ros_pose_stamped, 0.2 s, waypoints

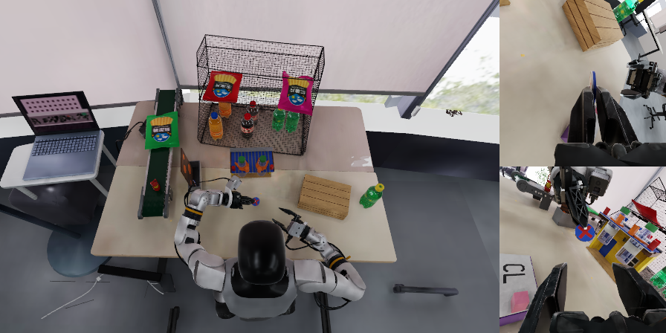R 245 -85 111, 59 80 -9, 72 -48 50, 45. L 300 13 116, 13 -89 -43, -59 -42 69, 3. Camera -146 44 1126, 51 -2 -86, -1 -100 2
right_pose: {position: {x: 0.2445, y: -0.0854, z: 0.1109}, orientation: {x: -0.551, y: -0.493, z: -0.660, w: 0.136}}
right_gripper: {position: 0.0446}
left_pose: {position: {x: 0.3001, y: 0.0130, z: 0.1165}, orientation: {x: 0.815, y: -0.230, z: 0.216, w: 0.487}}
left_gripper: {position: 0.0034}

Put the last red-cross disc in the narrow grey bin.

right_pose: {position: {x: 0.2043, y: -0.1150, z: 0.1209}, orientation: {x: -0.547, y: -0.498, z: -0.660, w: 0.133}}
right_gripper: {position: 0.0457}
left_pose: {position: {x: 0.3306, y: 0.0728, z: 0.1265}, orientation: {x: 0.864, y: -0.140, z: 0.273, w: 0.400}}
left_gripper: {position: 0.0000}
